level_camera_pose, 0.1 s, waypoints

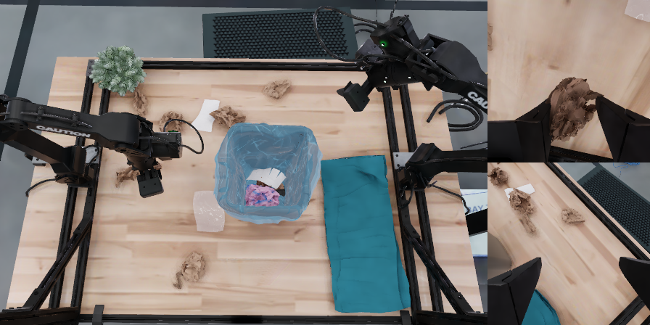R 261 770 472, -44 82 36, 63 0 78, 79. L -240 933 300, -1 100 0, 29 0 -96, 38. Camera 1019, 1 95 32, 100 -1 0
R565693368456582536563500578079 L440733325499600500529500404038

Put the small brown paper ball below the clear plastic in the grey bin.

R565693368456582536563500577079 L440731325499600500528500404000
